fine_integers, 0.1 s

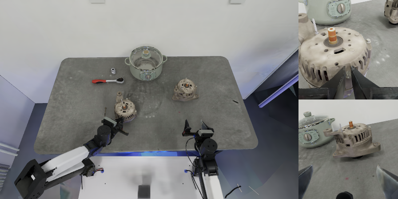R 233 -275 155, 98 13 -17, 8 -97 -25, 88. L 262 126 124, 83 -43 -36, -46 -89 -1, 8. Camera -107 -16 979, 50 -1 -86, 0 -100 1
23327,-27546,15489,-22299,1416,-18422,8780,26192,12622,12383,23238,-5760,16002,758

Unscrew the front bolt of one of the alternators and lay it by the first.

23327,-27545,15504,-22298,1410,-18427,8780,26190,12909,12000,24641,-3385,16632,0
